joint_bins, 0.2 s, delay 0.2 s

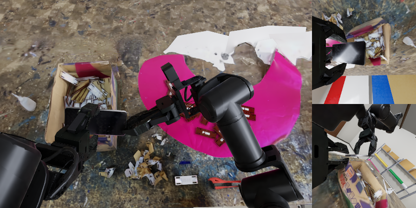R joints -33 -22 23 -106 -34 74 77, 339 40 192, -37 91 -19, 73 16 -67, 19. L joints 43 139 64 -155 -74 -65 -44, 359 113 219, 69 -17 -71, 69 -17 71, 80. Camera 162 -47 748, 42 -1 -91, -2 -100 0

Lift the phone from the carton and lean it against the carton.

126 125 130 128 119 127 122 0 128 128 128 128 128 128 128 107
